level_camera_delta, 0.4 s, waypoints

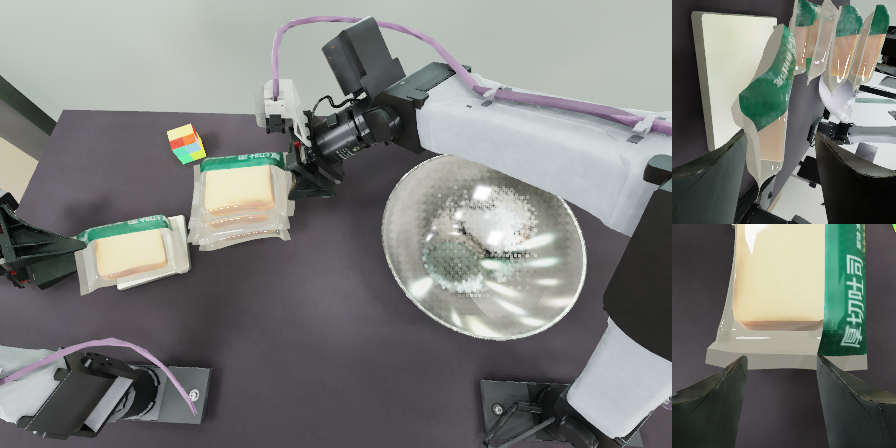R -80 434 258, -85 50 -14, -15 2 99, 51. L -420 483 160, 76 39 52, 34 -92 20, 51. Camera 561, -2 92 39, 100 2 0

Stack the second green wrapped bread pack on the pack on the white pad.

R500500500500500500499 L564448546504519503536
